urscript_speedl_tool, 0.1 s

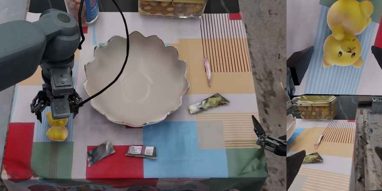R 333 751 275, -26 28 92, 96 3 26, 101. L -221 840 279, -18 94 -30, -93 -25 -25, 84. Camera 868, 2 92 39, 100 -2 0

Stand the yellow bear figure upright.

speedl(in_tool([0.000, 0.000, 0.000, 0.00, 0.00, 0.00]), a=5) # right
rq_move(0) # right
speedl(in_tool([-0.002, 0.002, 0.013, 0.00, 0.00, 0.00]), a=5) # left
rq_move(44) # left
